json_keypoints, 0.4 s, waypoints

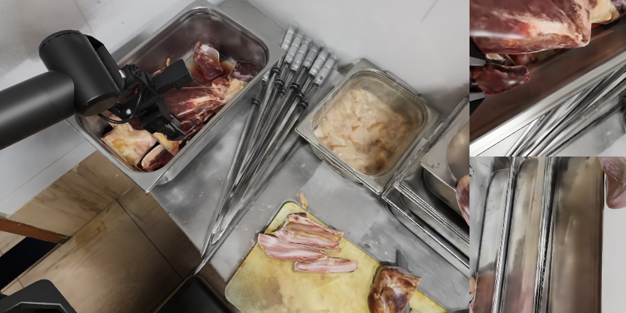R 459 -232 163, 95 13 -28, 15 -99 2, 107. L 373 483 128, 28 -27 -92, -42 -90 14, 29. Camera 219 138 803, 28 26 -92, 69 -72 0
{"right": {"points": [344.6, -248.0, 196.3, 449.6, -169.2, 161.9, 467.9, -294.4, 164.2]}, "left": {"points": [339.9, 515.6, 238.5, 362.8, 460.8, 131.4, 383.2, 505.0, 124.5]}}

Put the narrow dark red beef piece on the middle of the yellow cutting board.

{"left": {"points": [341.1, 506.6, 308.9, 368.7, 460.0, 200.7, 380.3, 487.7, 196.0]}}
